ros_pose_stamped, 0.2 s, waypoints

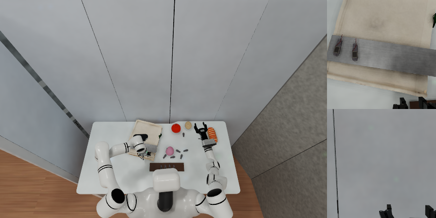R 575 -267 182, 98 20 3, 20 -98 -9, 62. L 350 149 108, 14 -2 -99, 0 -100 2, 28. Camera -83 1 1403, 55 1 -84, 0 -100 -1
right_pose: {position: {x: 0.5749, y: -0.2670, z: 0.1820}, orientation: {x: -0.694, y: -0.041, z: -0.711, w: 0.104}}
right_gripper: {position: 0.0620}
left_pose: {position: {x: 0.3502, y: 0.1487, z: 0.1081}, orientation: {x: 0.997, y: -0.002, z: 0.070, w: 0.011}}
left_gripper: {position: 0.0278}

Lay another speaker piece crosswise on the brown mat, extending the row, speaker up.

left_pose: {position: {x: 0.3700, y: 0.1812, z: 0.1091}, orientation: {x: 0.997, y: 0.006, z: 0.070, w: 0.011}}
left_gripper: {position: 0.0280}
